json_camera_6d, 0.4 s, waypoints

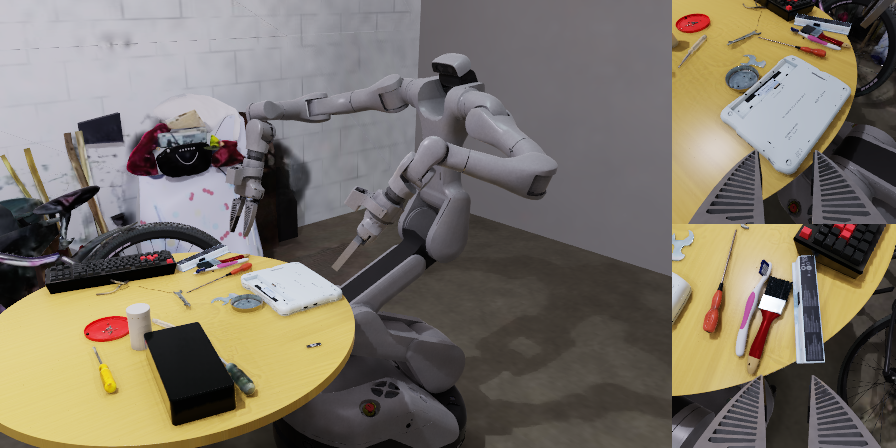R -321 20 2108, -21 97 7, -79 -22 58, 52. L 15 100 1748, -55 70 45, 31 -33 89, 63. Base. Camera 816, 0 -94 -34
{"right": {"position": [-0.321, 0.020, 2.108], "rotation": [-0.580, -0.067, -0.812, -0.786, -0.216, 0.579], "gripper": 0.052}, "left": {"position": [0.015, 0.100, 1.748], "rotation": [-0.775, -0.631, 0.034, 0.306, -0.328, 0.894], "gripper": 0.063}, "base": [0.000, 0.000, 0.000]}

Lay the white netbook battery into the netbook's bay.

{"right": {"position": [-0.321, 0.020, 2.109], "rotation": [-0.581, -0.058, -0.812, -0.787, -0.216, 0.578], "gripper": 0.052}, "left": {"position": [0.015, 0.100, 1.748], "rotation": [-0.777, -0.630, 0.022, 0.296, -0.335, 0.894], "gripper": 0.063}, "base": [0.019, 0.001, 0.007]}
